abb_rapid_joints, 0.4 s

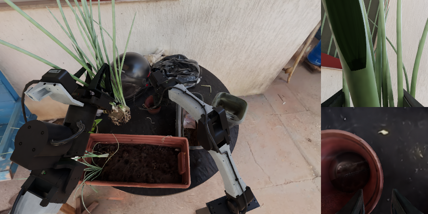R joints 16 139 129 -57 9 21, 547 -174 86, 41 -5 -91, -10 -99 1, 30. L joints -39 80 83 19 -9 -11, 360 53 541, 81 -46 36, -55 -80 24, 50. Camera 37 -3 800, 55 -17 -82, -30 -95 0
T_ROB_R: MoveAbsJ [16.5,139.5,129.0,-57.2,9.3,20.9], vmax, fine, tool0;
T_ROB_R: g_MoveTo 29.7;
T_ROB_L: MoveAbsJ [-38.9,80.3,82.9,18.9,-9.1,-11.3], vmax, fine, tool0;
T_ROB_L: g_MoveTo 50.4;

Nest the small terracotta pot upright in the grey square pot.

T_ROB_R: MoveAbsJ [16.0,141.2,129.9,-55.3,9.0,20.3], vmax, fine, tool0;
T_ROB_L: g_MoveTo 46.8;
